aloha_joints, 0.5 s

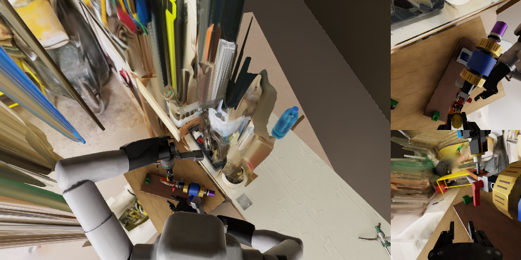R joints 14 35 -83 -99 41 -20 -8, 256 133 25, 46 88 -13, 82 -48 -33, 28. L joints -126 30 135 -108 -85 59 -34, 340 137 150, -13 1 -99, -95 -29 12, 20. Camera 37 12 1202, 47 2 -88, 5 -100 1
[-2.198, 0.526, 2.353, -1.880, -1.483, 1.025, -0.593, 0.28, 0.246, 0.613, -1.448, -1.733, 0.710, -0.353, -0.145, 0.39]

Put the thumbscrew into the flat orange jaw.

[-2.184, 0.525, 2.356, -1.883, -1.492, 1.019, -0.568, 0.00, 0.246, 0.613, -1.448, -1.733, 0.710, -0.353, -0.145, 0.39]
